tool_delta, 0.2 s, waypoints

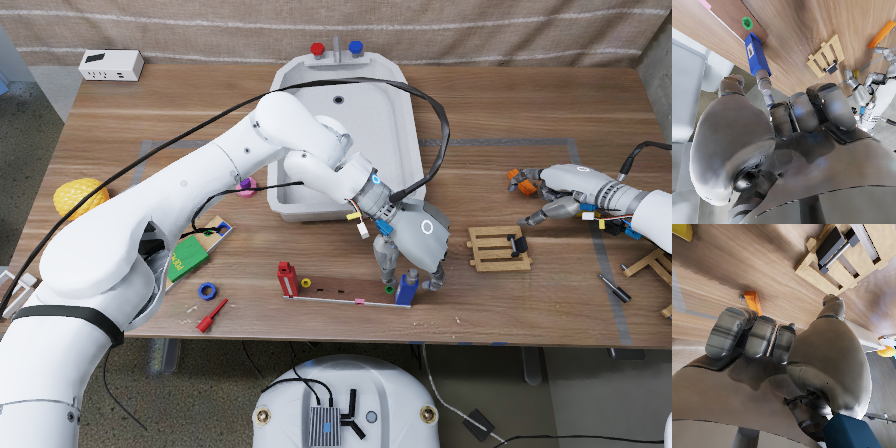R 363 770 431, -36 93 -1, 4 0 -100, 65, tips -57 -125 235, -54 -202 235, -20 -142 134, 1 -143 131, 21 -149 123. L 113 694 247, 0 100 0, 100 0 -8, 41, tips -68 140 220, -68 192 221, -32 149 122, -11 151 120, 9 156 112. Camera 845, -1 89 46, 100 1 0

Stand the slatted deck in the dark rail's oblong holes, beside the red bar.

R518537502499489502503t500499500i500500500 L500500500500500500503t500500500i500500500
